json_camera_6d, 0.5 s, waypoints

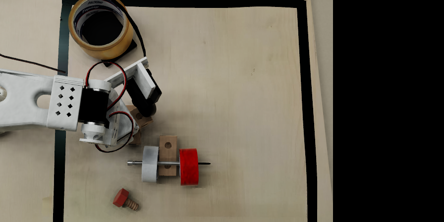R -66 24 506, 2 14 99, -52 -85 13, 26. Camera 549, -1 -14 -99
{"arm": {"position": [-0.066, 0.024, 0.506], "rotation": [-0.857, 0.513, -0.057, -0.515, -0.847, 0.131], "gripper": 0.026}}

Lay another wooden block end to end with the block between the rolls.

{"arm": {"position": [-0.065, 0.021, 0.484], "rotation": [-0.858, 0.511, -0.051, -0.513, -0.848, 0.135], "gripper": 0.000}}
